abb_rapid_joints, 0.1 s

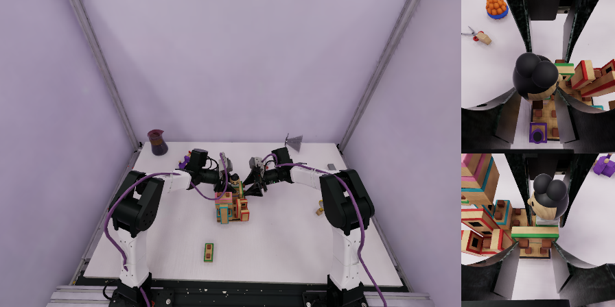R joints 17 117 78 -14 -67 -52, 383 -31 102, -7 95 -29, 100 8 1, 45. L joints -21 114 71 6 58 35, 397 14 100, 8 -95 -31, -100 -7 -1, 46. Camera -126 16 825, 70 2 -71, 2 -100 -1
T_ROB_R: MoveAbsJ [17.2,117.3,77.7,-13.6,-67.2,-52.5], vmax, fine, tool0;
T_ROB_R: g_MoveTo 45.0;
T_ROB_L: MoveAbsJ [-21.3,114.3,71.2,5.7,57.9,34.8], vmax, fine, tool0;
T_ROB_L: g_MoveTo 45.8;

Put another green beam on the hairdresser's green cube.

T_ROB_R: MoveAbsJ [16.3,116.6,77.6,-15.4,-65.8,-52.9], vmax, fine, tool0;
T_ROB_R: g_MoveTo 0.0;
T_ROB_L: MoveAbsJ [-18.8,108.8,67.6,6.4,58.9,33.1], vmax, fine, tool0;
T_ROB_L: g_MoveTo 46.0;
